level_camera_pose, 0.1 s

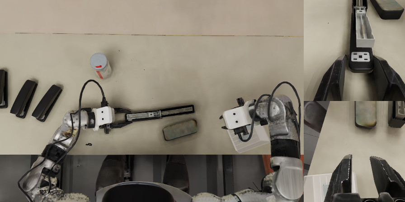R 237 773 66, -51 85 -16, -28 1 96, 22. L -47 846 84, 92 38 11, 12 -1 -99, 29. Camera 855, 3 99 16, 100 -3 0
R559693266449585484472501596022 L488711271592538511512499401029

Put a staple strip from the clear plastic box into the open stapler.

R569693263458589485468501595021 L488711271592538511512499401000
